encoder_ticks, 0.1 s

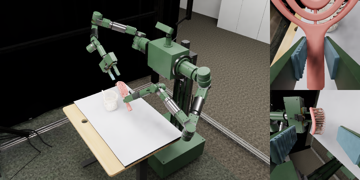R joints 22 57 -17 -98 146 42 25, 410 -69 345, -5 79 -61, 26 -58 -77, 65. L joints 17 59 -19 -125 -65 61 -10, 411 70 217, 26 -71 -65, -97 -19 -18, 24. Camera 1169 1300 1291, -46 -68 -56, -83 56 0
2294,2699,1854,928,3712,2526,2338,65,2241,2724,1828,623,1304,2737,1935,24

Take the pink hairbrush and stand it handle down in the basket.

2292,2704,1853,929,3711,2522,2339,59,2240,2723,1828,620,1301,2740,1932,0
